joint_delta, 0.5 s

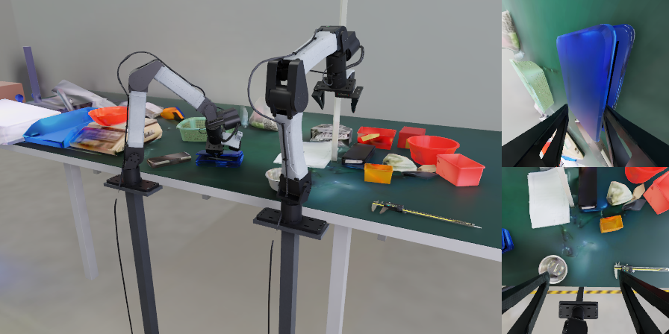R joints -13 77 97 -84 -7 -12, 273 -352 299, 45 3 -89, 2 -100 -2, 98. L joints -47 99 59 -36 -40 27, 309 137 71, 59 30 -75, -70 -25 -66, 51. Camera -938 -675 559, 83 44 -36, 46 -89 -1

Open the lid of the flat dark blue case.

L583480650392563580492
